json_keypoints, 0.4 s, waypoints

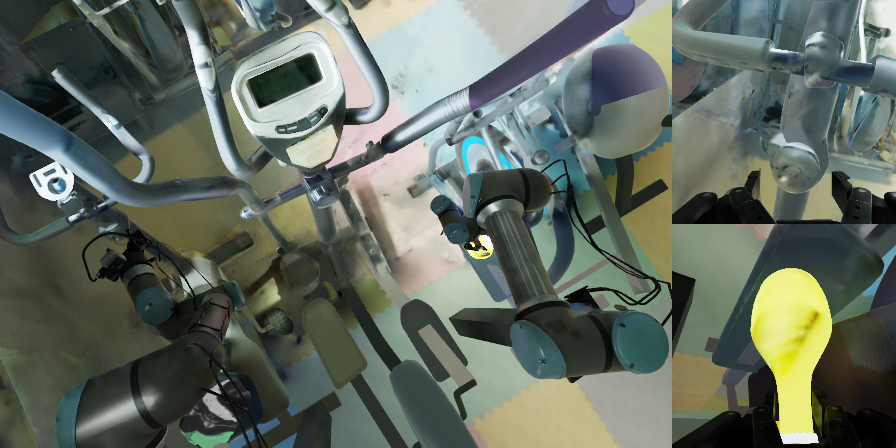R 255 -560 355, -71 -41 -57, 48 -88 3, 36. L 810 487 893, 80 20 -57, 28 -96 5, 68. Camera 359 74 2074, 16 -10 -98, -52 -85 0
{"right": {"points": [340.4, -510.5, 423.7, 241.7, -535.1, 354.1, 268.8, -584.6, 356.0]}, "left": {"points": [714.2, 463.6, 961.1, 822.3, 445.1, 895.4, 797.9, 529.6, 890.6]}}

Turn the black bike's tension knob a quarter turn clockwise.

{"right": {"points": [403.6, -475.4, 475.0, 298.2, -487.2, 404.8, 338.4, -561.5, 407.8]}, "left": {"points": [714.5, 463.4, 961.5, 822.5, 445.0, 895.5, 797.8, 529.7, 890.6]}}
